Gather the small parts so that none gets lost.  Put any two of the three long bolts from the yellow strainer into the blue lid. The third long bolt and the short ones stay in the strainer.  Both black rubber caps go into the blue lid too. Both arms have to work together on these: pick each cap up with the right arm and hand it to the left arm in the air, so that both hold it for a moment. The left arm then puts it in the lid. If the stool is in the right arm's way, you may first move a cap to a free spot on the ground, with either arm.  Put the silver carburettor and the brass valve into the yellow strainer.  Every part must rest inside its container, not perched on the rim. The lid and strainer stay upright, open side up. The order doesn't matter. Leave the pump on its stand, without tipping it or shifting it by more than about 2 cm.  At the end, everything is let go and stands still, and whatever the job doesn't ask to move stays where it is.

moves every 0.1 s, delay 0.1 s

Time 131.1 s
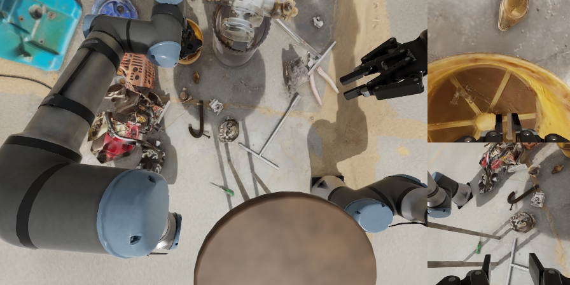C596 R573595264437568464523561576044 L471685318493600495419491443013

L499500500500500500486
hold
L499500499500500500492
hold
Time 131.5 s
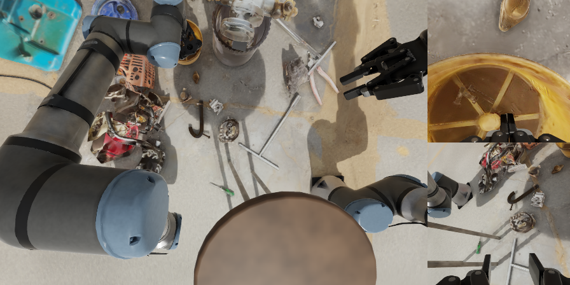C596 R573595264437568464523561576044 L471685318494600495419492443004

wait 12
L500489501
L500479501
L502459502
L503441504
L497430508
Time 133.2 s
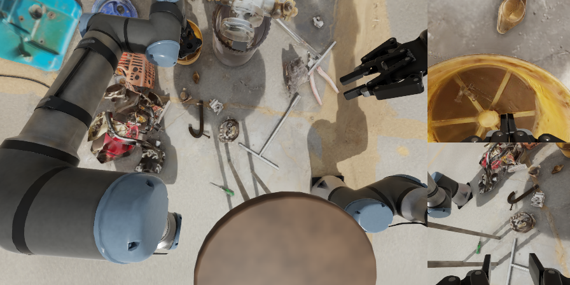C596 R573595264437568464523561576044 L471681318493600495419492443004

L491424511
L469438519
L448454526501500498497
L429473533502500498497
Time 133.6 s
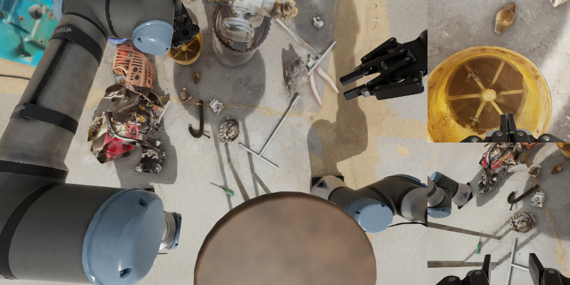C596 R573595264437568464523561576044 L468665320494600495418492443004

L415487538502500497497
L407496541503500497497
L403503542502499497497
L401507542502499497497
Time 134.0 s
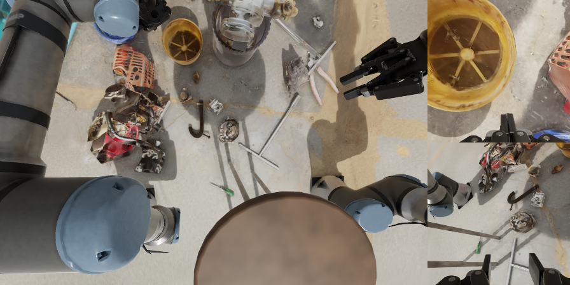C596 R573595264437568464523561576044 L450660328496600497418494443004

L400508543502499498497
L399509543502500498497
L399510543502500498497
L409522538
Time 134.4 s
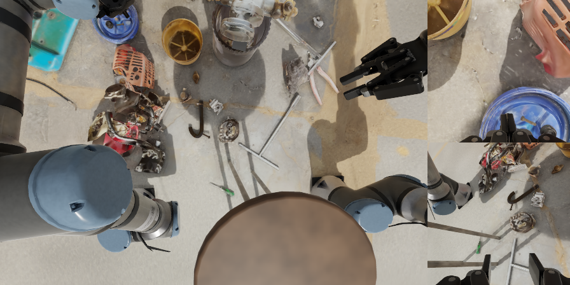C596 R573595264437568464523561576044 L426662339498600498419497442004

L419534534502500498497
L442543524
L462548516
L479543509
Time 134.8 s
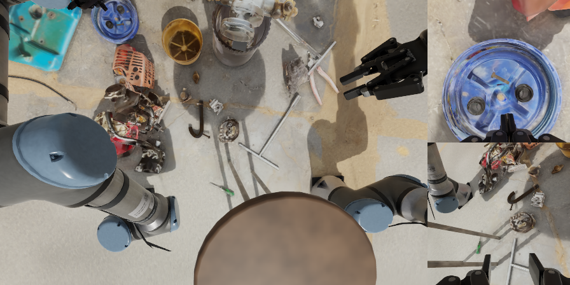C596 R573595264437568464523561576044 L407669347499600499418499442004

L489536505
L495525502
L497516501
L498509500
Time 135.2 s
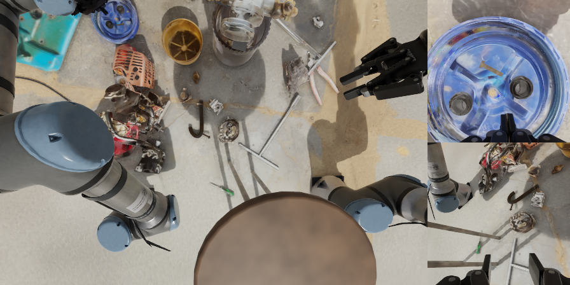C596 R573595264437568464523561576044 L403678348500600500418500442004

L499505500
L499503500
hold
hold
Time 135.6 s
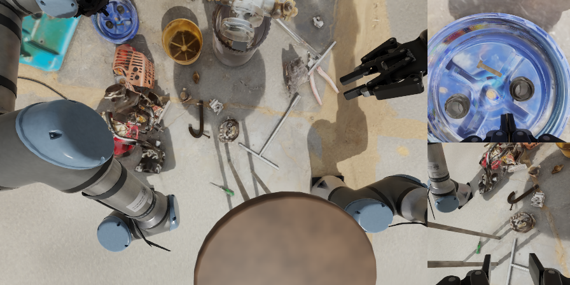C596 R573595264437568464523561576044 L403680348500600500418500442004

hold
hold
hold
hold
hold
hold
L500498500
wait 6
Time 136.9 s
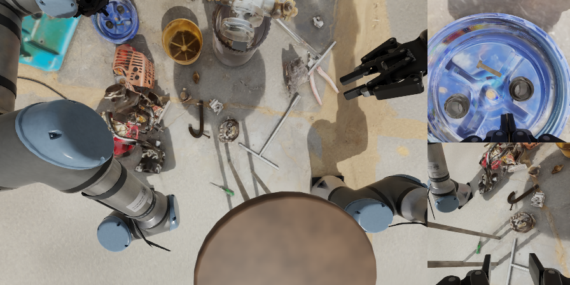C596 R573595264437568464523561576044 L403679348500600500418500442004

hold
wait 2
L500501500500500500514
L500501500500500500511
L500500500500500500511
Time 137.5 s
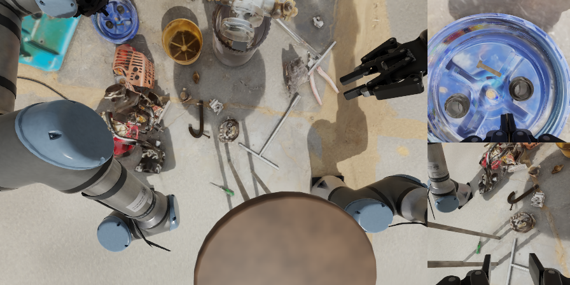C596 R573595264437568464523561576044 L403679348500600500418500442004

L500500500500500500511
L500500500500500500508
hold
hold
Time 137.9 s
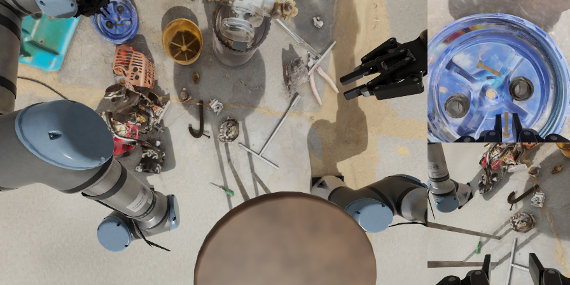C596 R573595264437568464523561576044 L403679348500600500418500442014

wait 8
L500489500
L500478500
L507459493500502500500
L514442486500504500500
L530440469500510500528
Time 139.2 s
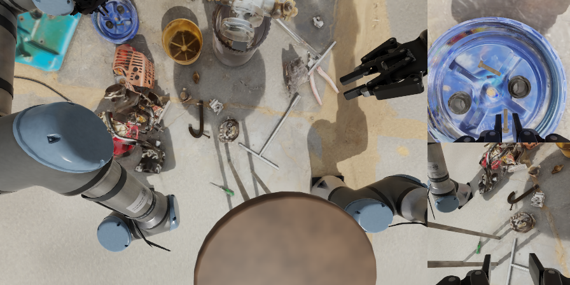C596 R573595264437568464523561576044 L403675348500600500418500442014

L544442454500514500528
L556449440500518500528
L564454432500521500528
L569460427500522500520
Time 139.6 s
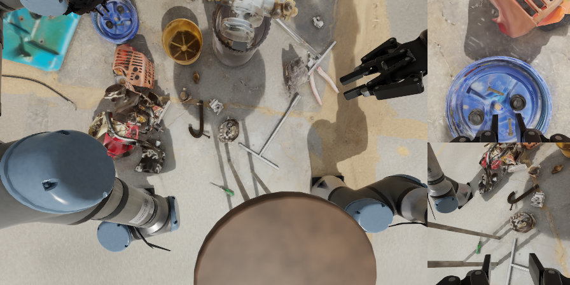C596 R573595264437568464523561576044 L412661339500600500413500451029

L571465424500523500505
L573472422500523500500
L574478420500524500500
L575486419500524500500
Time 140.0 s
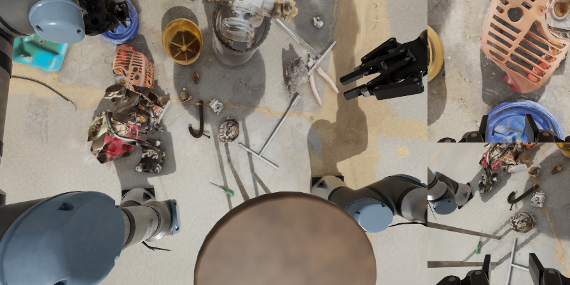C596 R573595264437568464523561576044 L429652321500600500405500468042

L575493419500524500500
L575501419500524500500
L575508419500524500500
L575514419500523500500
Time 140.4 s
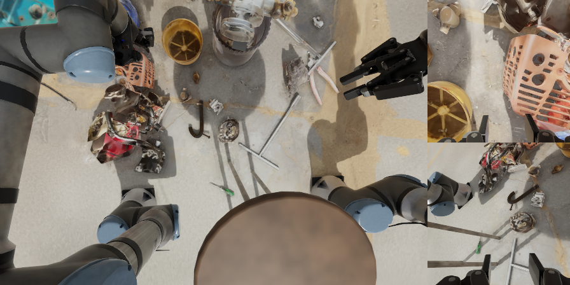C596 R573595264437568464523561576044 L447650302500600500401500488042

L574517419500523499500
L568527425500521499500
L563536432500520500500
L545541450500514500500
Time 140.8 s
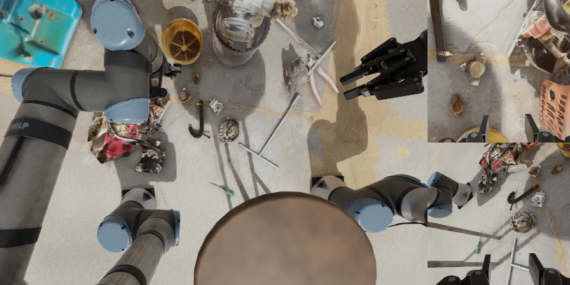C596 R573595264437568464523561576044 L465654283500600500400500506042

L530544467500509500500
L516534481500505500500
L508524491
L504515495
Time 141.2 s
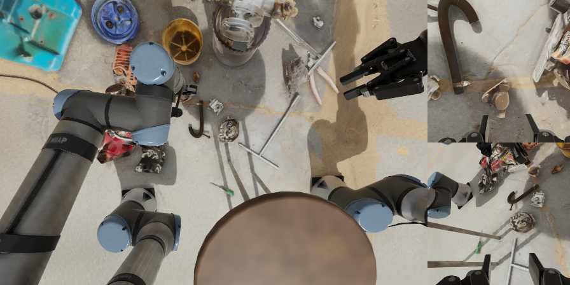C596 R573595264437568464523561576044 L473663273500600500401500516042

L502508498
L501505499
L501503499
L501502499
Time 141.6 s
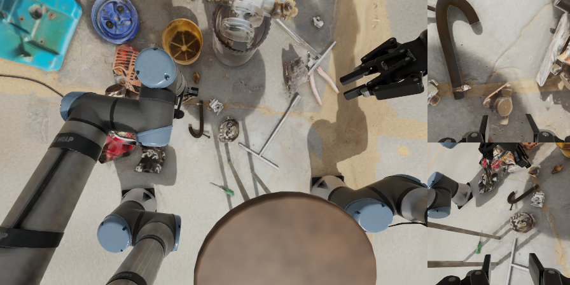C596 R573595264437568464523561576044 L474666273500600500401500516042

hold
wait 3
L500507501
L499515501
L499527501
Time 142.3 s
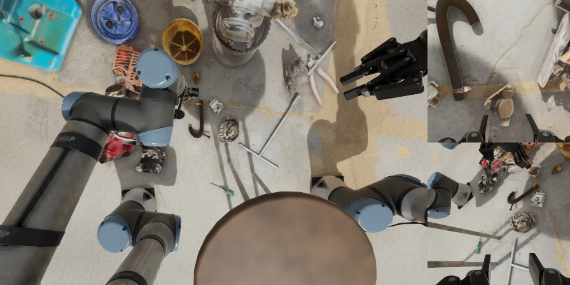C596 R573595264437568464523561576044 L474667272500600500401500517042

L499536500
L499535500
L499532500
L499522500
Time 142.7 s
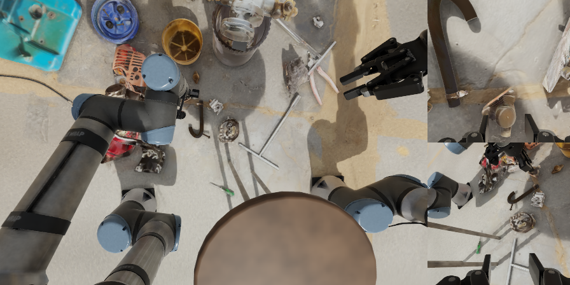C596 R573595264437568464523561576045 L474674272500600500401500517042

L499514500
L499508501500500500460
L499504501500500500460
L499501501500500500460
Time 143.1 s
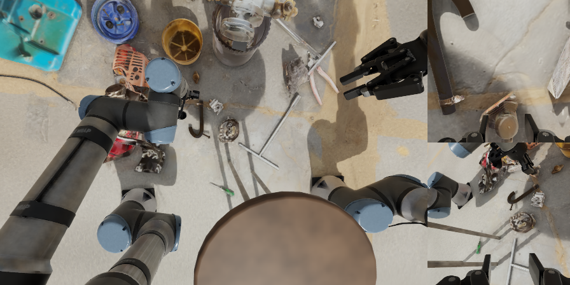C596 R573595264437568464523561576045 L474678272500600500401500517042

hold
L500499500500500500466
L500498500500500500475
L500498500500500500475
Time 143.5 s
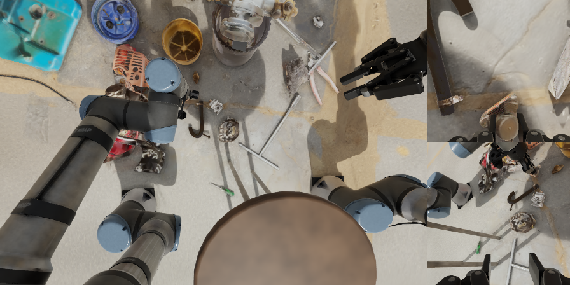C596 R573595264437568464523561576045 L474679272500600500401500517026

L500498500500500500475
hold
hold
hold
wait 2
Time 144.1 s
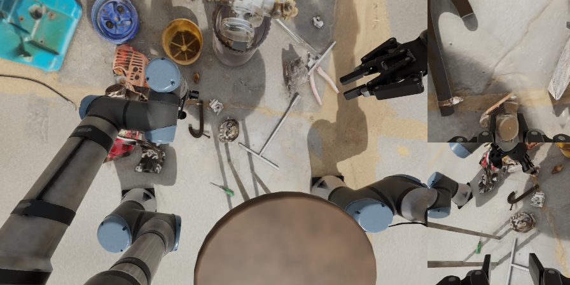C596 R573595264437568464523561576045 L474679272500600500401500517026

hold
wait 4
L500489500
L500478500
L501460511499496500490
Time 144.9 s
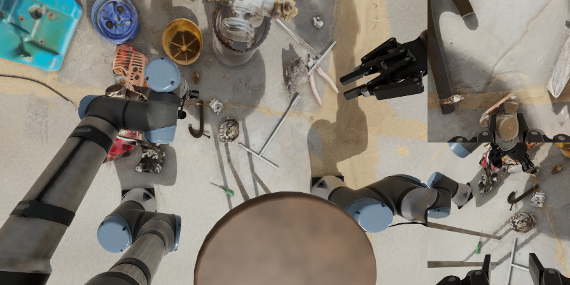C596 R573595264437568464523561576045 L474678273500600500401500517026

L503445522499493499490
L505444546499484498490
L507447567499477497490
L509454584499471497490
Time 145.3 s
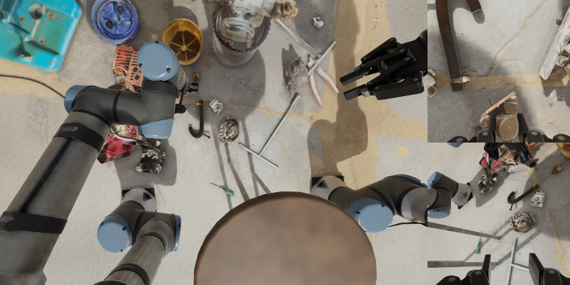C596 R573595264437568464523561576045 L475666278501600500401501511026

L510461595499468497490
L511465601499466496490
L511468604499465496490
L510485596499467496490
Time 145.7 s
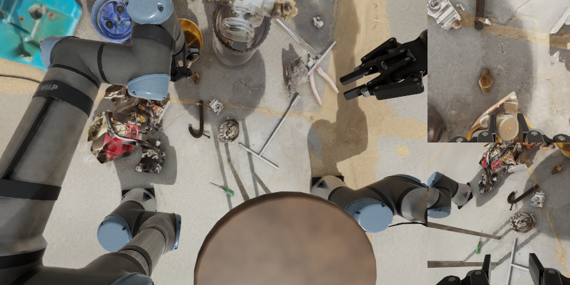C596 R573595264437568464523561576045 L477656300504600500401504486026

L509501587499470496490
L506523563499478497490
L504539541499486498490
L502551523499492499490
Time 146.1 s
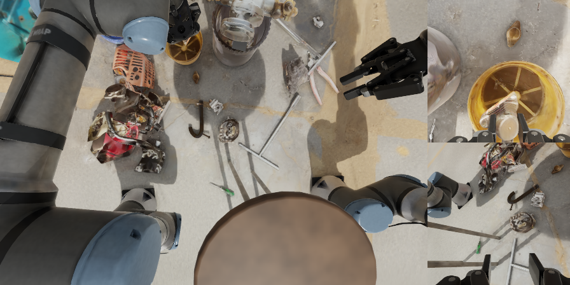C596 R573595264437568464523561576045 L479654321507600501408507462026

L501557512500496500490
L501556505
L500555501
L500546500
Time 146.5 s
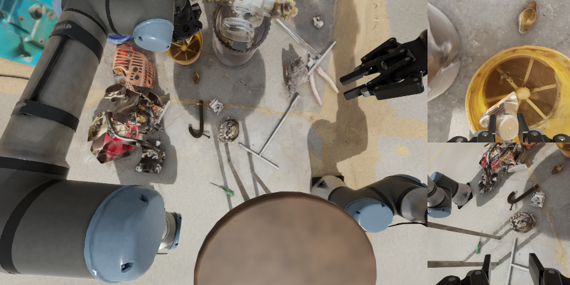C596 R573595264437568464523561576045 L480666325507600501410507457026

L500538499
L500527499
L500518498
L500511498
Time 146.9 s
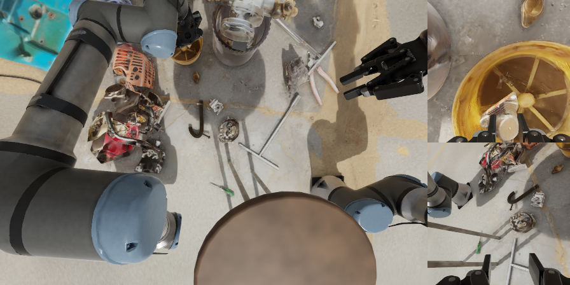C596 R573595264437568464523561576045 L480675325507600502410507457026

L501507498
L501505499
L501504499
L501504499
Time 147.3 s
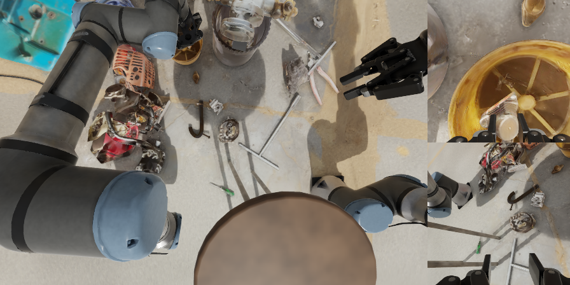C596 R573595264437568464523561576045 L479676325507600501410507457026

L501502499
hold
hold
hold
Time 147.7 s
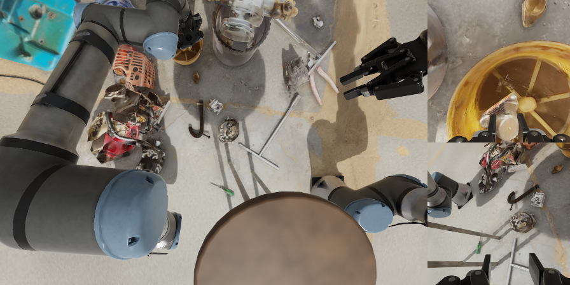C596 R573595264437568464523561576045 L480677325507600501410507457026

hold
L499500500500500500514
L499499500500500500511
L499499500500500500511
L499499500500500500511
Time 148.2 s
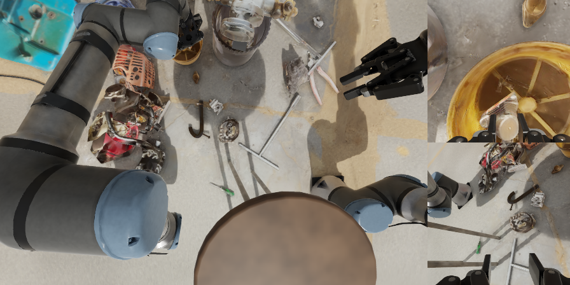C596 R573595264437568464523561576045 L480677325507600501410507457026

L499499500500500500511
hold
hold
hold
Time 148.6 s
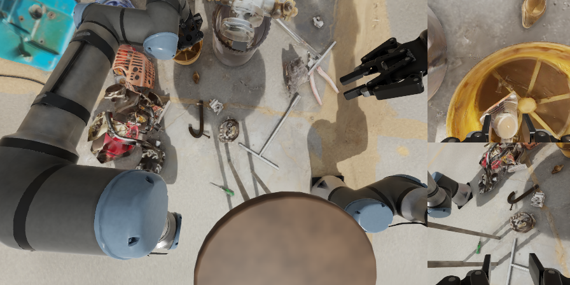C596 R573595264437568464523561576045 L480677325507600501410507457036

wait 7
L501490500
L501479500
L501458500
L501439501
L501428493500508500531
L501422485500516500531
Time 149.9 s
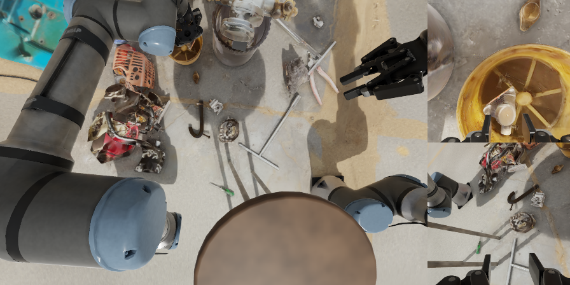C596 R573595264437568464523561576045 L480669325507600501410507457036

L501440471500531500531
L501459459501543501531
L501478449501552501524
L501493443501557501509
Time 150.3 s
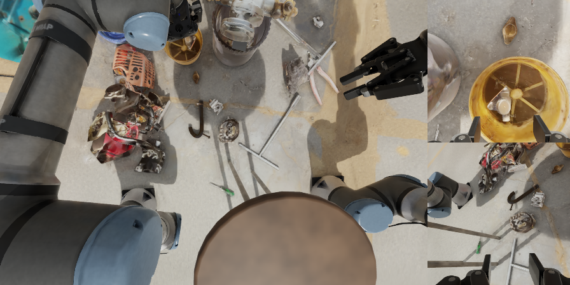C596 R573595264437568464523561576045 L479653319507600500403506477064

L502500441501560501500
L503504441501561501500
L506506441501562501500
L509507442501562501500
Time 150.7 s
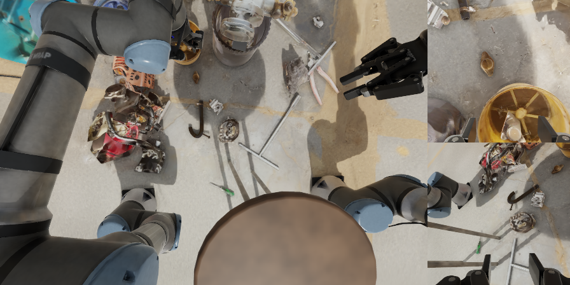C596 R573595264437568464523561576045 L480653305505600497404506526068

L513507444501563501500
L517507446502563501500
L521507448502563501500
L525507450502563500500
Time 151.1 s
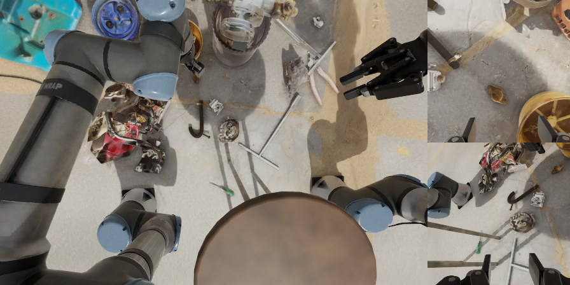C596 R573595264437568464523561576045 L482654292503600496429504571068

L530507452502563500500
L533507454502563500500
L537507455502562500500
L540507457502562500500
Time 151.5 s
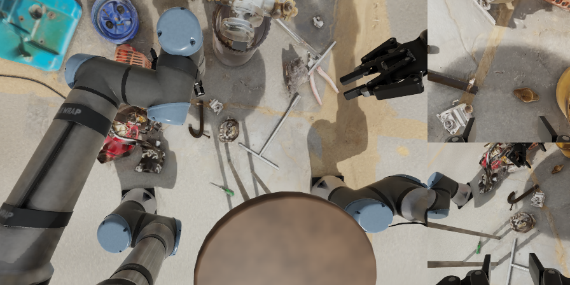C596 R573595264437568464523561576045 L489656280501600497474503597068

L543507457502562500500
L544507458502563500500
L542516461501559499500
L540525464501555499500
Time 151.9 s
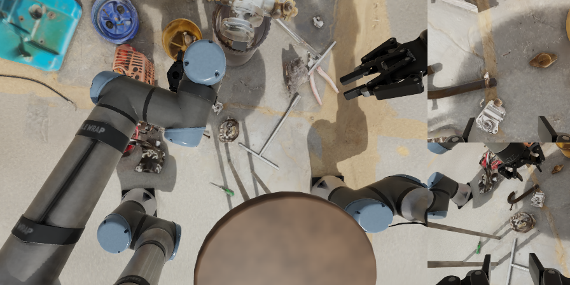C596 R573595264437568464523561576045 L499657270500600499526501597068

L529534473501540500500
L520540482501526500500
L511533489500515500500
L506524494500507500500
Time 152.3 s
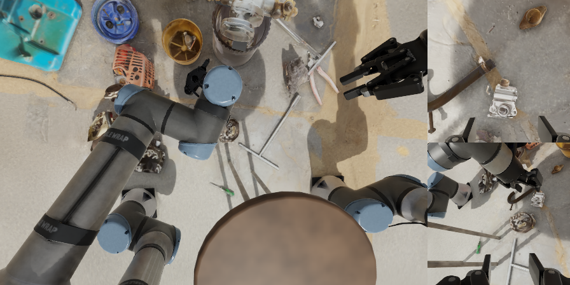C596 R573595264437568464523561576045 L506664263500600500559500581068

L503514497500504500500
L502508498
L501505499
L501503499
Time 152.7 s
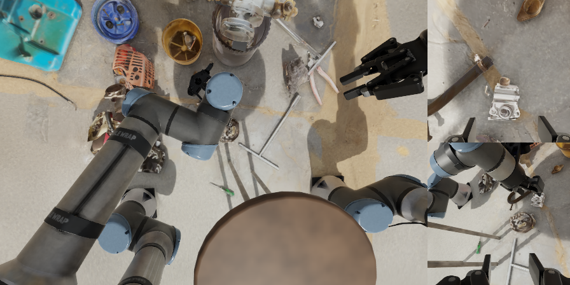C596 R573595264437568464523561576045 L507668262500600500562500578068

L501502499
hold
hold
hold
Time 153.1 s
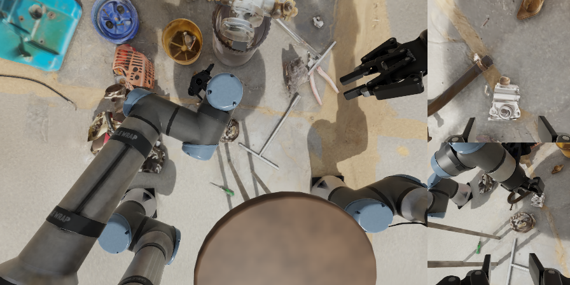C596 R573595264437568464523561576045 L508669262500600500563500578068

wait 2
L499509501500501500500
L499518501500503500500
L499531501500503500500
L498541501500504500500
L498540501
L498537500
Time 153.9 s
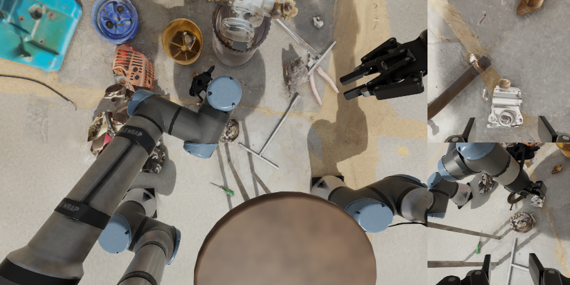C596 R573595264437568464523561576045 L508675262500600500565500576068

L498526500
L499517500
L499509500500500500460
L499504501500500500460
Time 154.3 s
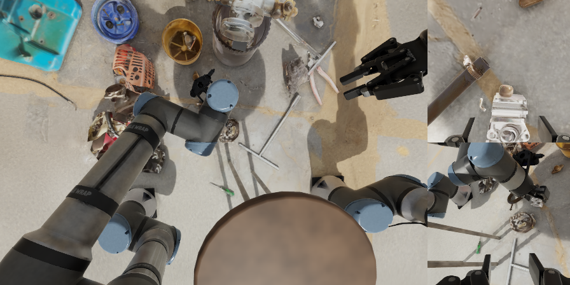C596 R573595264437568464523561576045 L507682262500600500566500575068

L499502501500500500460
hold
L499500501500500500460
L499500500500500500460
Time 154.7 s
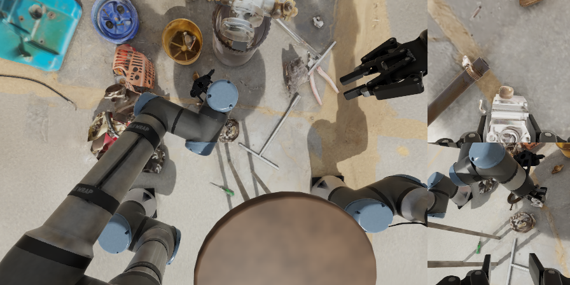C596 R573595264437568464523561576045 L507683262500600500566500575044

L500500500500500500460
L500500500500500500460
L500489500500500500460
L500477500
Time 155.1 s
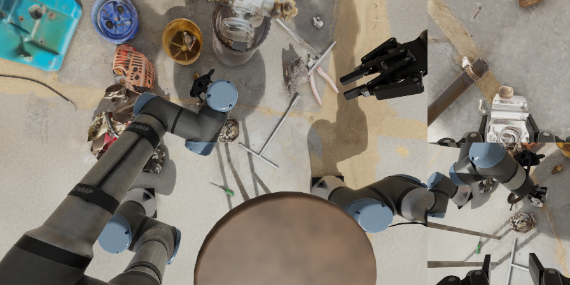C596 R573595264437568464523561576045 L507683262500600500566500575043

L494459510500493500490
L488442521501488500490
L475442541501475501490
L463446559502464501490
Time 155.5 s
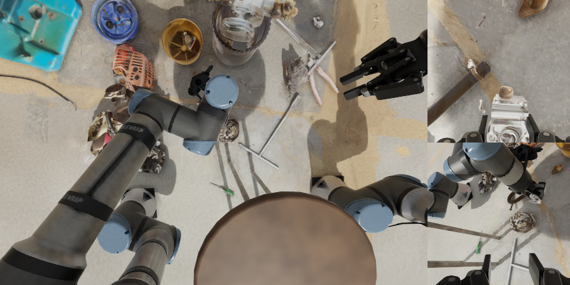C596 R573595264437568464523561576045 L506676264500600500563500578043

L453454573502455502490
L447460583502449502490
L443465588502446502490
L441468590501444503490
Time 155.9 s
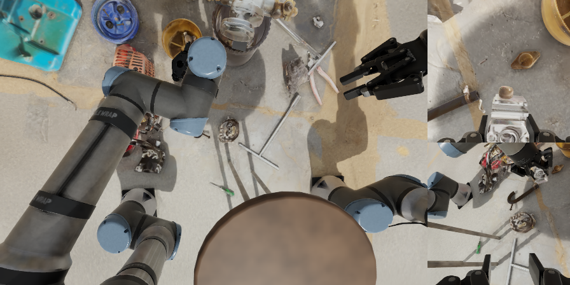C596 R573595264437568464523561576045 L496664280498600501533500594043

L441470591501443503490
L440470591501443503490
L446486583501448503490
L451501575501454502490
